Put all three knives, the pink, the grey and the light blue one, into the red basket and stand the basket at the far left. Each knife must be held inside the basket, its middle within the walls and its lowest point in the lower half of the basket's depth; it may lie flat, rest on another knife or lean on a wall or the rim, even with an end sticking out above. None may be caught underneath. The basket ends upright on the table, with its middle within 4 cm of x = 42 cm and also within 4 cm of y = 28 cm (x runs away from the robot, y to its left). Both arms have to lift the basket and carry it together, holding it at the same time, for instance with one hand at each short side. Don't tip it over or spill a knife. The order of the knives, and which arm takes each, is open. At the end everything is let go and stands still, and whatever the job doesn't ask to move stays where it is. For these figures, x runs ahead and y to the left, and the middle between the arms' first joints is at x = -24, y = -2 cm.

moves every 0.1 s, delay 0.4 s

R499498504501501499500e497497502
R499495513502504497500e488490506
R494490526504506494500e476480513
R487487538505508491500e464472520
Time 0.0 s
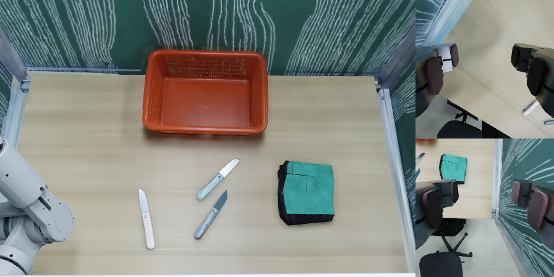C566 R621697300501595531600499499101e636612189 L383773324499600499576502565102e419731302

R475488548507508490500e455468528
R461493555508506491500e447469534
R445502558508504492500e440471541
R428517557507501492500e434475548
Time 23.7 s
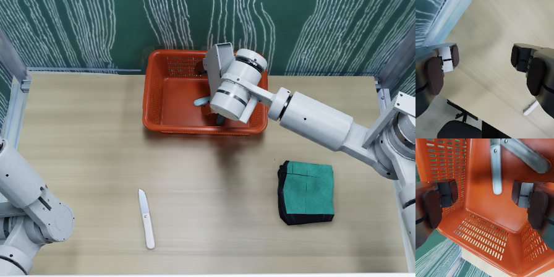C566 R499782412478590537513540409101e588685323 L383773324499600499576502565102e419731302

hold
R502496500501497498500e502494500
R509486502504490495500e510480501
R520475503507482491500e520463500
R536470501507478487500e527448496
R554470499507477484500e531438490
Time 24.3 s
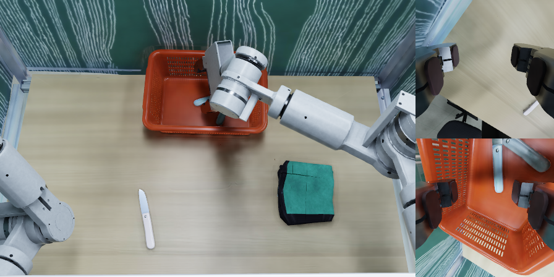C566 R498780412478590537514540410101e589682323 L383773324499600499576502565102e419731302

R568469497506478482500e535434484
R577474493504481483500e533437478
R575480491502485486500e530445475
R565483491501490489500e524457477
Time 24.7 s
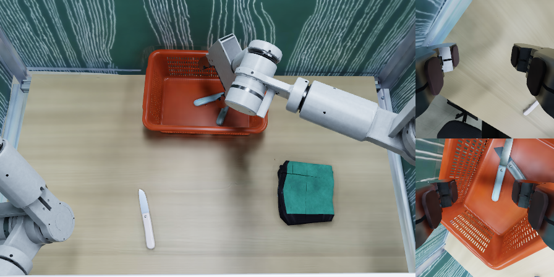C566 R509771412481590539545543422101e597666321 L383773324499600499576502565102e419731302

R541489494501495494500e515474484
R515495498e506490494
R503498500
hold
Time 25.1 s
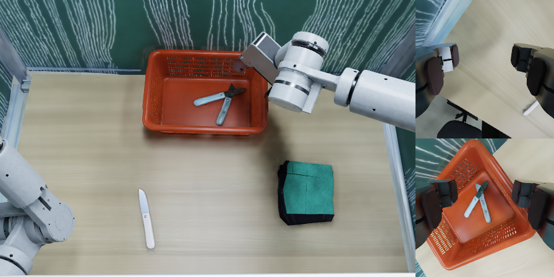C566 R535762408489591539571534439101e609644314 L383773324499600499576502565102e419731302

hold
hold
R499507502501496498500e498502502
R497525506504485494500e497507505
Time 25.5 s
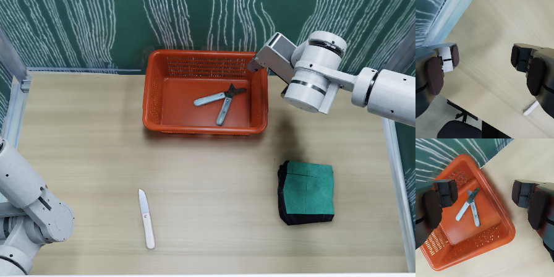C566 R545759407492592540575531442101e612637311 L383773324499600499576502565102e419731302

R494545505506474491500e497512508
R489557495505468489500e497515509
R489554486504469490500e496514508
R491537487502479494500e498509505
R499516493500493497500e499504502
R500503498
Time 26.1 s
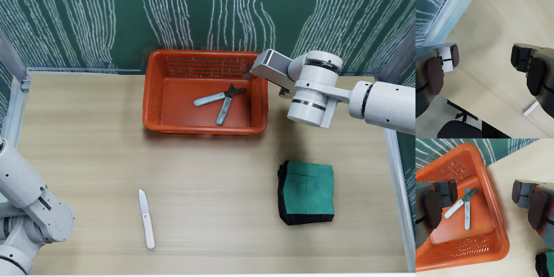C566 R543768410490590543588528462101e612639312 L383773324499600499576502565102e419731302

hold
hold
hold
Le500500500
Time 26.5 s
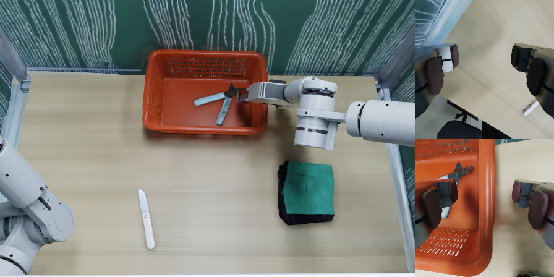C566 R541785405486589543598519493101e611644314 L383773324499600499576502565102e419731302

L501501499499499500500e500499501
L501502499497498499500e501497502
L501502498495498499500e501495503
L503503497494497499500e501494503
L504504497493496498500e501494504
L504504496491496498500e501492505
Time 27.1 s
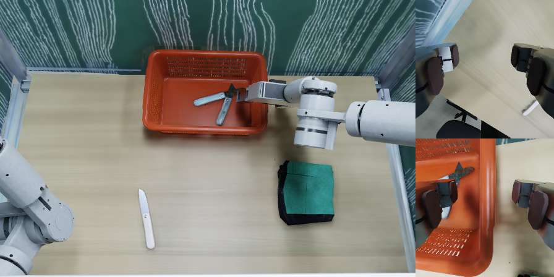C566 R540785405486589543598519493101e611644314 L384773324499600498575502566102e419731302

L505504496490496498500e502491505
L506504496490496499500e503490505
L507504495488496499500e503490505
L508504494487497499500e502488506
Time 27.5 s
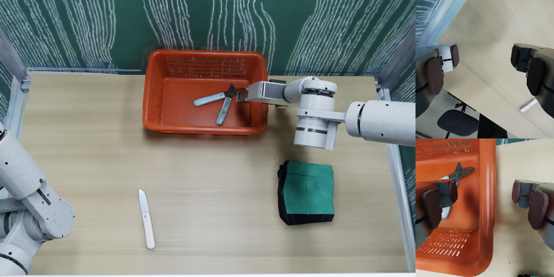C566 R540785405486589543598519493101e611644314 L385775323501599490572506569102e419729303

L508504493487498500500e503488505
L510504493487498500500e503487505
L511503493486499500500e503486506
L511502494486501501500e503485506
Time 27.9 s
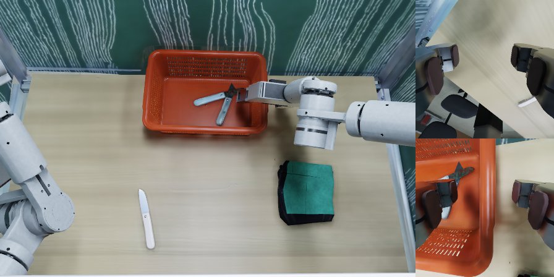C566 R540785405486589543598519493101e611644314 L387777321505596471567518572102e420724305

L512502494487502502500e503485506
L513501494487503503500e503485505
L514501495487505503500e502483506
L514500496489506503500e503483505
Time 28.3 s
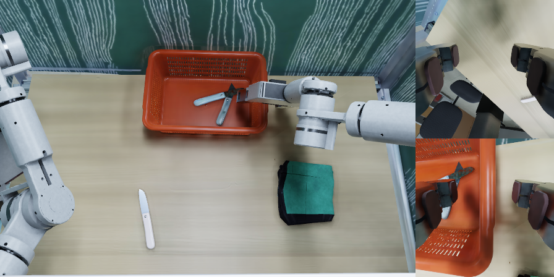C566 R540785405486589543598519493101e611644314 L391778318505588453565533569102e421718308

L515499496490508504500e503483505
L516499497491509504500e503483504
L516499499493510504500e502482505
L517498500494512504500e502482504
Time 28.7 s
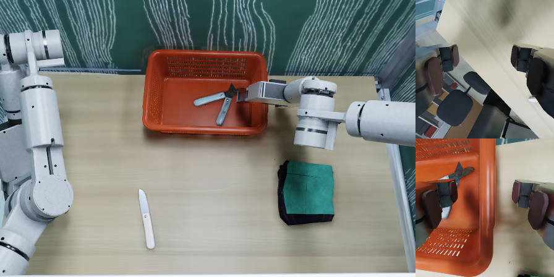C566 R540785405486589543598519493101e611644314 L397779315499577436566549558102e422712310

L518498501496513504500e501483504
L519498503498514504500e502483503
L520498503499515504500e501483503
L522498504501515503500e501483503
